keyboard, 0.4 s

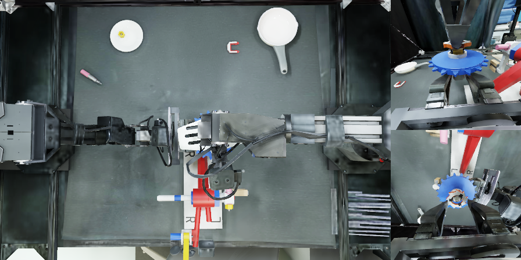R 35 646 33, 1 100 0, -99 1 -12, 50. L 31 727 28, 100 0 0, 0 0 -100, 28. Camera 832, -1 100 6, 100 1 0

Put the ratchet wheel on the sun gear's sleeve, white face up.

R> f4 x3 L> x28
